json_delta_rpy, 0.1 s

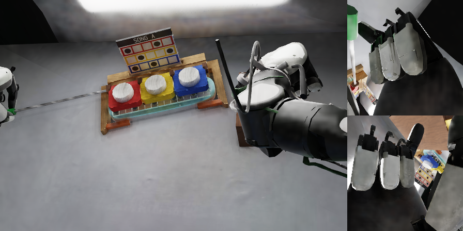R 445 -188 122, -1 26 -97, -100 -6 0, 39, tips 38 107 70, 42 41 77, 22 76 5, 36 77 -8, 48 76 -26. L 490 443 48, 10 -40 -91, 97 23 0, 14, tips 37 -87 63, 37 -44 65, 23 -70 6, 37 -68 -8, 51 -65 -21. Camera 6 -211 719, 56 29 -77, 20 -96 -22

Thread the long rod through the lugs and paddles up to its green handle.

{"right": {"grip": 0.48}, "left": {"position": {"x": -0.1, "y": 0.2, "z": -0.3}, "grip": 0.07}}
